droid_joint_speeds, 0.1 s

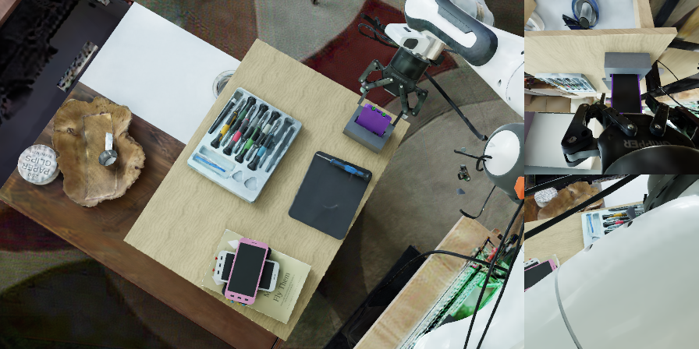R joints -67 64 28 -73 5 91 -146, 449 -323 330, -11 77 -62, -99 -14 0, 88. Camera 331 192 1643, 16 -17 -97, -74 -68 0

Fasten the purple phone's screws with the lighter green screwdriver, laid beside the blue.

[0.01, 0.01, 0.00, 0.02, 0.00, 0.00, 0.00, 0.00]
